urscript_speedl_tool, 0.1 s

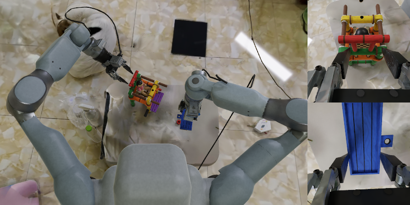R 170 1151 381, 0 100 -1, -99 1 17, 55. L -112 1052 521, 65 71 -28, -39 0 -92, 55. Camera 1285, 0 94 35, 100 0 0

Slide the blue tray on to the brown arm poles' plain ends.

speedl(in_tool([-0.119, 0.194, -0.127, -0.04, -0.03, 0.46]), a=5) # right
rq_move(146) # right
speedl(in_tool([0.003, 0.008, -0.008, 0.01, -0.02, -0.02]), a=5) # left
rq_move(116) # left
